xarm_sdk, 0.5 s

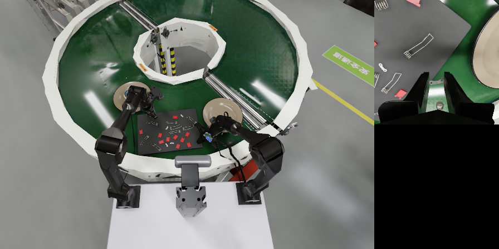R 255 -67 29, -2 45 -90, 73 62 29, 0. L 413 192 106, 22 -5 -97, 77 62 14, 20. Camera -138 11 997, 46 -2 -89, -4 -100 0
right.set_servo_cartesian([255.1, -66.6, 29.0, 162.0, -19.7, 136.8])
right.set_gripper_position(0)
left.set_servo_cartesian([412.8, 191.8, 106.0, 171.7, 9.9, 127.3])
left.set_gripper_position(194)

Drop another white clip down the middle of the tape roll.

right.set_servo_cartesian([254.5, -68.3, 17.9, 162.9, -19.4, 136.3])
left.set_servo_cartesian([536.4, 293.4, 127.7, 161.3, 18.5, 132.3])
left.set_gripper_position(0)
